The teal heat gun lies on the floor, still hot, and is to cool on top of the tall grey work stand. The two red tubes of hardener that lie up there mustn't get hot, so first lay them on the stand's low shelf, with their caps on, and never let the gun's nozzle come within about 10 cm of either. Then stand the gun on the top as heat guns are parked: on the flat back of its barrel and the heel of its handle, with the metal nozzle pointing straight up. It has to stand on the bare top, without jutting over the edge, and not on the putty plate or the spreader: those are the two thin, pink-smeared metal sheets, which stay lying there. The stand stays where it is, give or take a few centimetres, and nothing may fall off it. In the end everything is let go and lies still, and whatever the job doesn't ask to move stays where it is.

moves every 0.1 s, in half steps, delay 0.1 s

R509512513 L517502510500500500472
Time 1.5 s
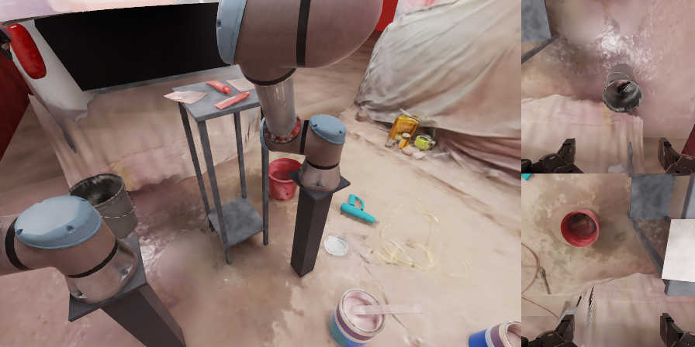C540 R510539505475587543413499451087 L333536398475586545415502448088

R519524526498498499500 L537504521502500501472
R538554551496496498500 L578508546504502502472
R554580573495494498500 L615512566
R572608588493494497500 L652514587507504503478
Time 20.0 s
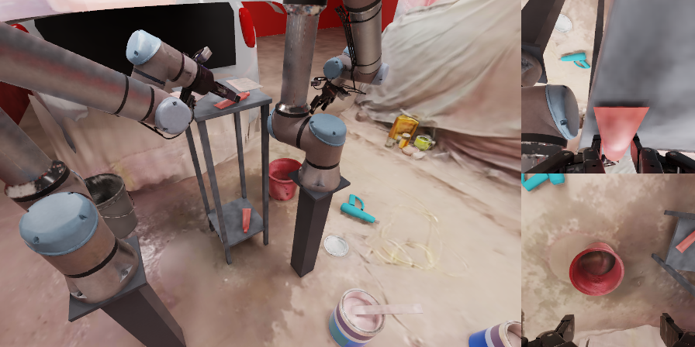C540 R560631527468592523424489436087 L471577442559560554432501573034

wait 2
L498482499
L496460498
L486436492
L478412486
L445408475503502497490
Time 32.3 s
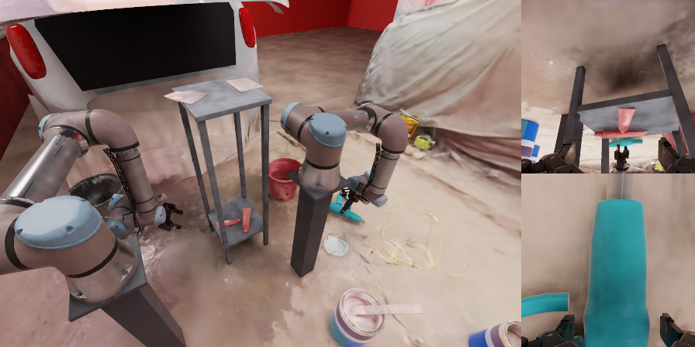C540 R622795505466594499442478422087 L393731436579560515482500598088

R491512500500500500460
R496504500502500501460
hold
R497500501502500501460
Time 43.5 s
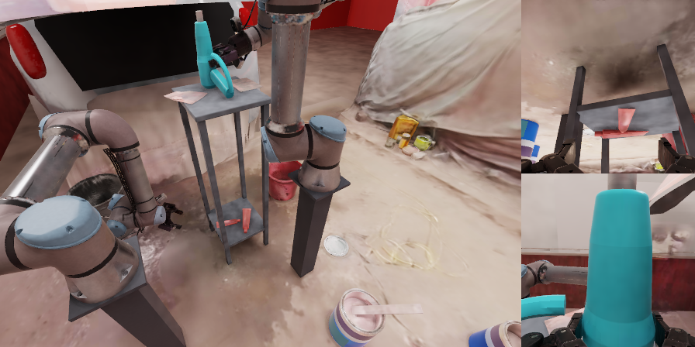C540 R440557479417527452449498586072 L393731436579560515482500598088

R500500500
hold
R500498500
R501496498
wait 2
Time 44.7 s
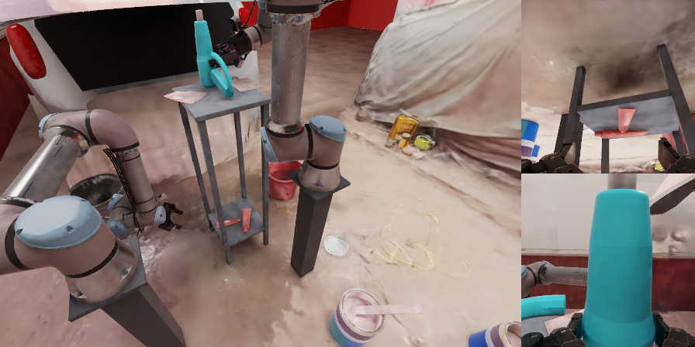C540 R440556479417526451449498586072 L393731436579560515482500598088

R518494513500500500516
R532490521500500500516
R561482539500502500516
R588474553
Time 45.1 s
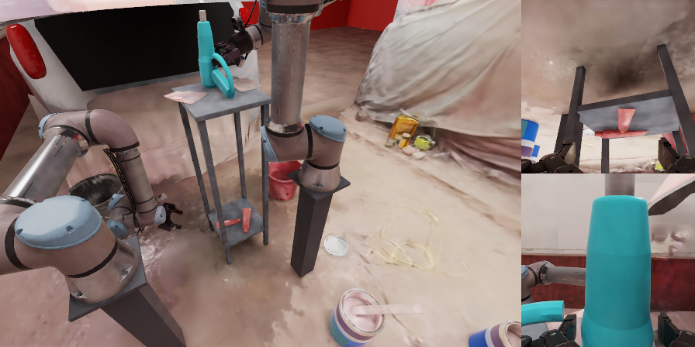C540 R442555480417527451449498586086 L393731436579560515482500598088

R603460563
R614448568
R606446562
R594446554
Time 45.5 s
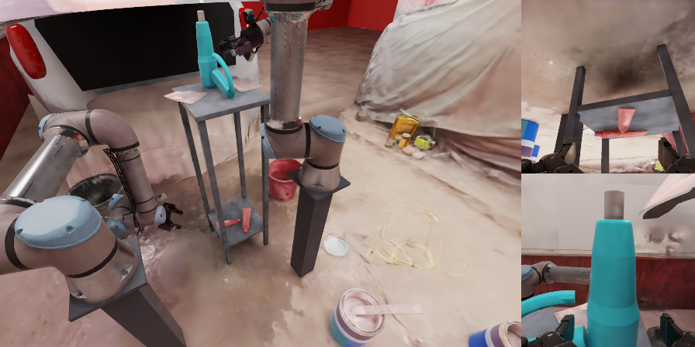C540 R453551487416527452450498586087 L393731436579560515482500598088

R575454543
R559462534
R540474523
R526484514
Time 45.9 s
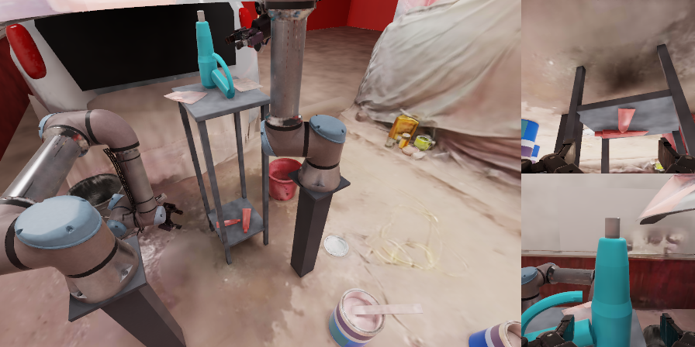C540 R463545493416527452450498586087 L393731436579560515482500598088

R516492509
R508498506
R505500504
R503502503
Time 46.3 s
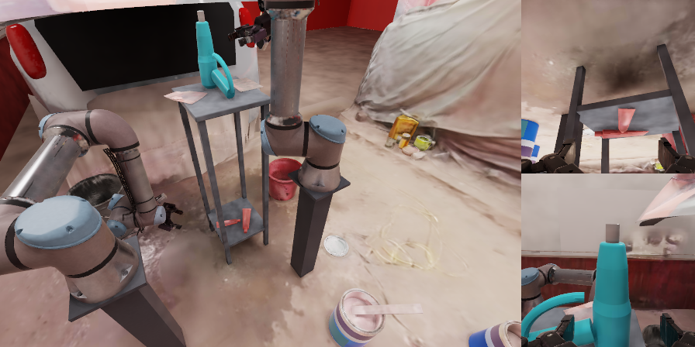C540 R465543494416527452450498586087 L393731436579560515482500598088

hold
hold
hold
hold
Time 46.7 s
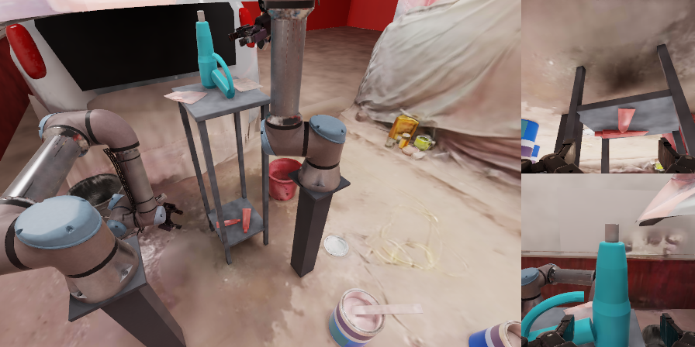C540 R465543494416527452450498587087 L393731436579560515482500598088

hold
hold
hold
hold
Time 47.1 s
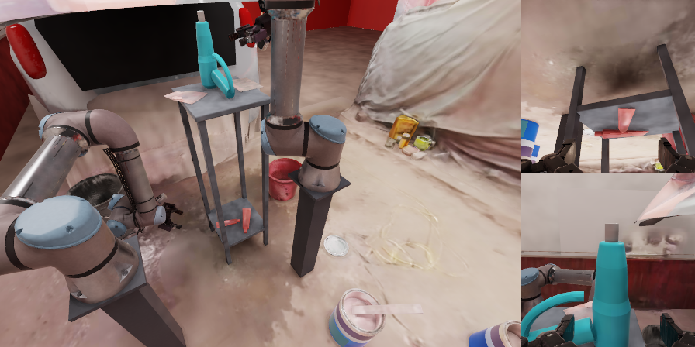C540 R465543494416527452450498587087 L393731436579560515482500598088

hold
hold
hold
hold
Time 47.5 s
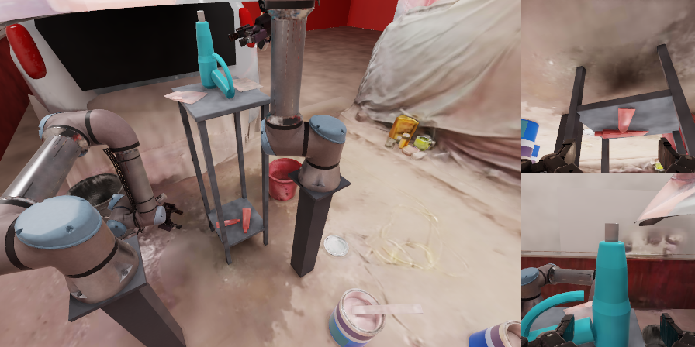C540 R465544494416527452450498587087 L393731436579560515482500598088

done
